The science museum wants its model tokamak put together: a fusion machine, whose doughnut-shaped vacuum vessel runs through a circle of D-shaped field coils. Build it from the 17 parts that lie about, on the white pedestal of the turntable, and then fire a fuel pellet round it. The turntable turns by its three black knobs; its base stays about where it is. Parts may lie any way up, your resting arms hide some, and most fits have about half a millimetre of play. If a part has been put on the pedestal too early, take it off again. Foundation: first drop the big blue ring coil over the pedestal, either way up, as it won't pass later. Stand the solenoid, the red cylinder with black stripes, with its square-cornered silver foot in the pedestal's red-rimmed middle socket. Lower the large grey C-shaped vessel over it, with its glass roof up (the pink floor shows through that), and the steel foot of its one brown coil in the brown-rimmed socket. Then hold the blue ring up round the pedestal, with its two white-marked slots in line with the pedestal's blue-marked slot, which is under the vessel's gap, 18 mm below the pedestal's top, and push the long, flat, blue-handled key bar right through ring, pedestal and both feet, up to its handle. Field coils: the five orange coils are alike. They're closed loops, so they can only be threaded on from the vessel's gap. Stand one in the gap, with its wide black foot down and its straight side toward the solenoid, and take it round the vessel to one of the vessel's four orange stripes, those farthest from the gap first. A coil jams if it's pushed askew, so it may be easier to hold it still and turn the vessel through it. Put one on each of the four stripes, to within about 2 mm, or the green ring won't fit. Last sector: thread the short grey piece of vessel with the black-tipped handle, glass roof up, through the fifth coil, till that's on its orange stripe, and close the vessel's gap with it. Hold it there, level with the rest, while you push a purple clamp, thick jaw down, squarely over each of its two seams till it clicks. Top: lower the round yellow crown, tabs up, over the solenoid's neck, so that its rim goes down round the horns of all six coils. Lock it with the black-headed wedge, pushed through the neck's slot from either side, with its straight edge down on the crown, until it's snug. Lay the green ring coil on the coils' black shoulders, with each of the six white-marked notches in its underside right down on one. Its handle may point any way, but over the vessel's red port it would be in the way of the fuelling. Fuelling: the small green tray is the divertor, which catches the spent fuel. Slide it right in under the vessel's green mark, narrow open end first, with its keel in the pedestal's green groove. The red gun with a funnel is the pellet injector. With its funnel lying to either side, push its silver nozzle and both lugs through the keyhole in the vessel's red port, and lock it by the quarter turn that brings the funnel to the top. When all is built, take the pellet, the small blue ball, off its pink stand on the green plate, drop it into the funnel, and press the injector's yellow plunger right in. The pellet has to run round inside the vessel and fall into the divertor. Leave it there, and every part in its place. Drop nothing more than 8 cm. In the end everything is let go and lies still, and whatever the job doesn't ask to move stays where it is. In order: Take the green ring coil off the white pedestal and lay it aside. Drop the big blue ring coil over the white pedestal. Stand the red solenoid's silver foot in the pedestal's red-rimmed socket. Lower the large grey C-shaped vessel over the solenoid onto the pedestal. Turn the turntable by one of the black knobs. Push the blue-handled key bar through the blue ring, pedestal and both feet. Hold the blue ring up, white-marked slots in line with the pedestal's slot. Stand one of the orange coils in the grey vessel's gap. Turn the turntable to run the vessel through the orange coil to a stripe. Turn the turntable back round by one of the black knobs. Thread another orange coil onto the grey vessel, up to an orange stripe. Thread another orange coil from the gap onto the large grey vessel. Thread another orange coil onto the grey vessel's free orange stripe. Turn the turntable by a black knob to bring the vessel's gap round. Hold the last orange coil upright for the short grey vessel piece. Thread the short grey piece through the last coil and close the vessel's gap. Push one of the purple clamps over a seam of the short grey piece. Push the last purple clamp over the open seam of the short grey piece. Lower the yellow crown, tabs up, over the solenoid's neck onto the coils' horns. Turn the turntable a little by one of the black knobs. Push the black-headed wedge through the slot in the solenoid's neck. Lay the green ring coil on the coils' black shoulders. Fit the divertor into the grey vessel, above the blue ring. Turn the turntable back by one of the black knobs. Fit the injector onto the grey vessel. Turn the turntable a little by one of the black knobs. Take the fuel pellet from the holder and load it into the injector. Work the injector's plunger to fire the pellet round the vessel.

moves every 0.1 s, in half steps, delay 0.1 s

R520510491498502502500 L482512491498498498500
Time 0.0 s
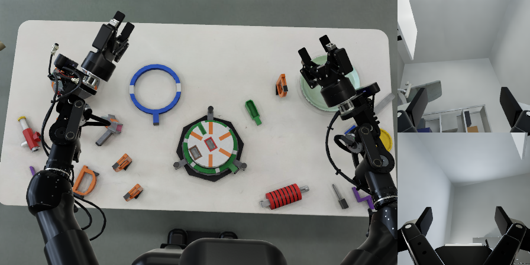C578 R565750363452478585535406495088e605746249 L456750379551480583490402483088e415748266

R537520480496506504500 L465524482496496496500
R557526473496510504500 L445534475496494496500
R563526469498510502500 L441534471496494496500
R564526467496510502500 L436536469496494496500
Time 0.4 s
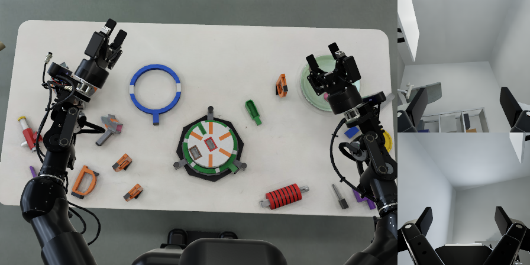C578 R572754359456478587537407495088e608747245 L449754375549481585488402484088e411750263

R541516478498506502500e510516467 L461522478
R541514476498506500500e510516465 L459520478498496498500
R552516467498508500500 L448518468498496498500
R562524461496510498500 L434526463496492500500e472516455
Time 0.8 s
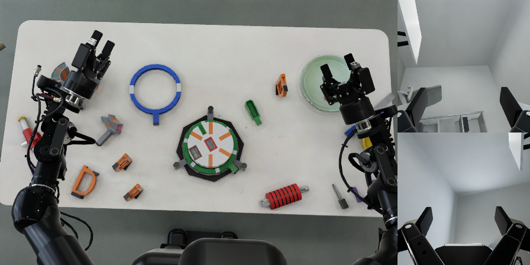C578 R582757353461479589537407495088e611749238 L440759370546481587487402486088e406751257

R541514476498506498500 L457516476e484516467
R541510474498506498500 L459514474498496500500
R552508465500508496500e512504457 L450512464500496502500
R564512459498510494500e514506449 L436516459500492504500
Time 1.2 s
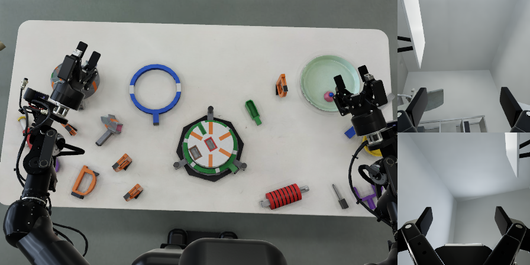C578 R593760346466481592535406493088e615748231 L428763363542482589488402486088e401753250

R541510472498506496500 L459512474
R539508470498506494500 L459508472498496504500
R548504462498508492500 L448504462500494506500e478502457
R562506455498510490500 L436506455498492508500e477502449
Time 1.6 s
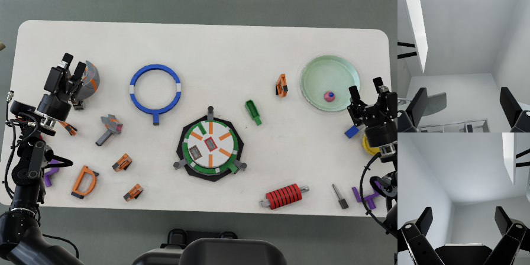C578 R601761341469483594532405493088e617748224 L421764358540483590491401486088e397752244

R539504470500506494500e502504464 L460508470498496504500
R536502468498506490500e502504460 L462504468498496508500
R546500458498508490500 L454498460500496510500
R556502449495508486500 L440498453501494512500
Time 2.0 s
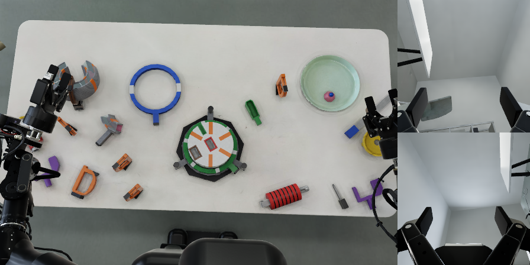C578 R610761333473485595525404492088e619746216 L411765351537486592496401486088e393751236

R536502466498506490500 L462500468498496508500e490500464
R534498466497506488500e504488464 L464498466499496512500e490498458
R540492456495506482500e504480454 L458494454499496514500
R550492450495506482500 L452494450499496516500
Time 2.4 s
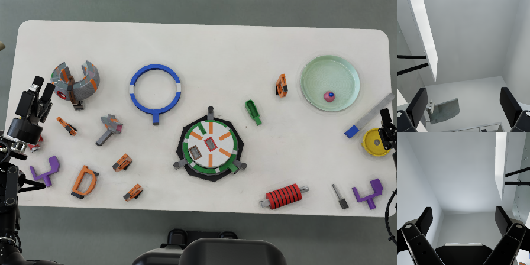C578 R620760324477490597515401493088e621740209 L401764342535489593506401486088e389748228

R532498464495504486500 L466494466499498512500
R513502485496502494500 L475494471497498512500
Re491520486 L479490471499498514500e496494464
Re487532485 L479490473499498512500e500502466
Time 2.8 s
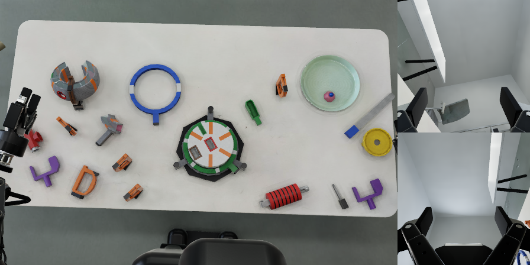C578 R624760320478494597508400496088e622737204 L395761335535494594517402487088e386743221

L483496477498498508500
L489498481498500508500
L489496487500500506500
Re490522492 L491496488500500506500e505510484
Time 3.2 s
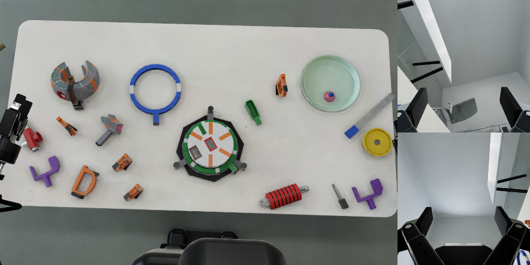C578 R624760320478494597509401496088e620741202 L393761331534496594521403488088e385742216

Re488528491 L491496488e507514482
L491498486498498502500
L493500488498500504500
L496498492
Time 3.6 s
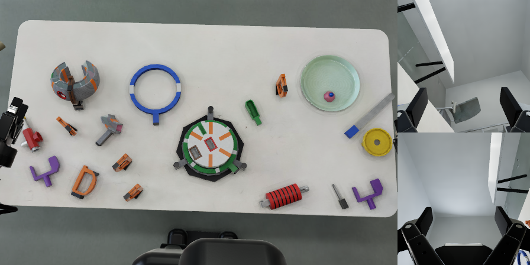C578 R624760320478494597509401495088e619743202 L391760329534497594524404488088e386743214

L498498498e504510496
L498500500e506512496
hold
hold
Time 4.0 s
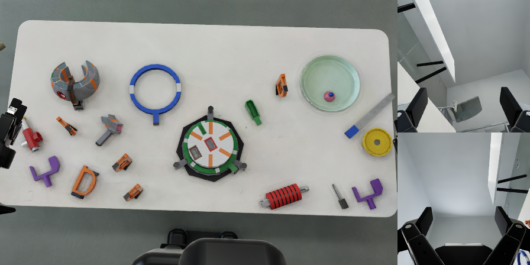C578 R624760320478494597509401495088e619743201 L391760329534498594525404488088e386743213

hold
hold
R484486505500494500500
R467472512500490500500
R449466519502484498500
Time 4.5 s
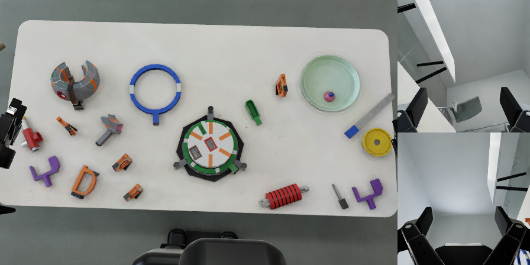C578 R622759320476494597509401496088e619743202 L391760329534498594525404488088e386743213

R437470521500482498500
R431476521498480498500
R457482514500486500500
R456484510500486500477
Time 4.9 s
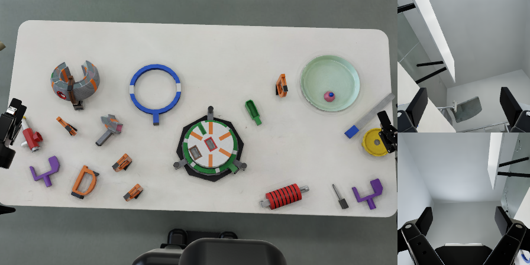C578 R610754324464495593509400498088e620741205 L391760329534498594525404488088e386743213

R442486511498482498477
R426482512498478496485
R454486508500486498500
R454488502500486498500
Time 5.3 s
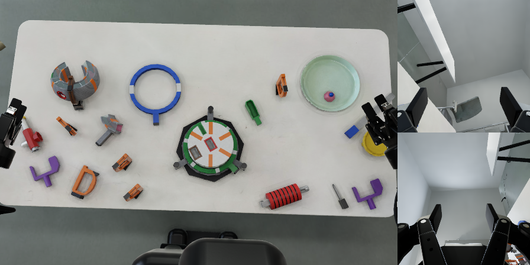C578 R598751326452497588508400500066e621741209 L391760329534498594525404488088e386743213

R440490501498480494500
R426486502498476494500
R456488502498486496500
R454490496498484496500
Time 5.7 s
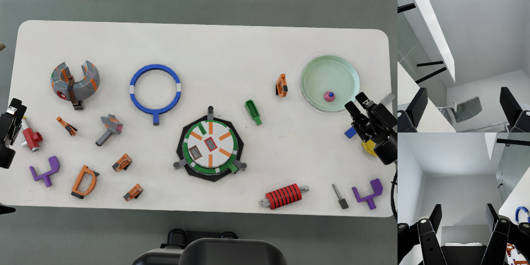C578 R586750326441500581505400504066e621740213 L391760329534498594525404488088e386743213

R439492491496478492500
R431488489496476492500
R433490483496476490500
R433494475495474486500
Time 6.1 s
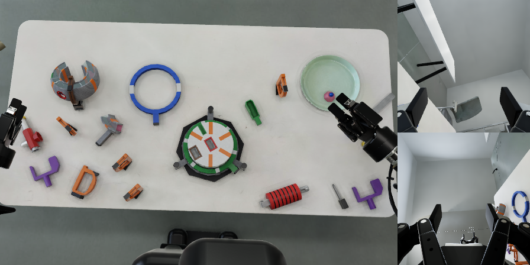C578 R573749323429507570498400508066e622738216 L391760329534498594525404488088e386743213

R449494478497480488500e507470518
R453496472495478486500e509462516
R448502460491474482500
R465498474495482488500
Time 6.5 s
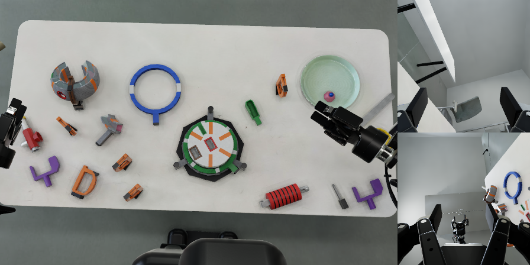C578 R562750317419518556486402511066e623733219 L391760329534498594525404488088e386743213

R469510471493482486500
R460524462489478483500
R469514471493484486500
R465522482498486490500
